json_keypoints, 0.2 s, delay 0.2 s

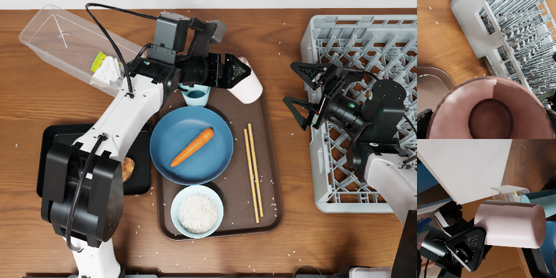R 406 -138 210, 61 77 -18, -28 1 -96, 97. L 455 -20 187, 27 -82 -51, -46 -58 67, 74. Camera 49 30 889, 33 1 -94, 0 -100 -1
{"right": {"points": [333.3, -230.7, 231.2, 423.1, -138.3, 266.1, 389.8, -137.6, 154.0]}, "left": {"points": [423.1, 78.2, 248.8, 433.5, -46.8, 219.0, 477.1, 7.6, 155.4]}}

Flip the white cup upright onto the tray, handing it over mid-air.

{"right": {"points": [318.4, -243.7, 228.9, 406.7, -149.5, 262.8, 373.3, -150.6, 150.6]}, "left": {"points": [433.1, 66.6, 223.7, 437.6, -37.9, 159.1, 477.9, -9.5, 138.2]}}
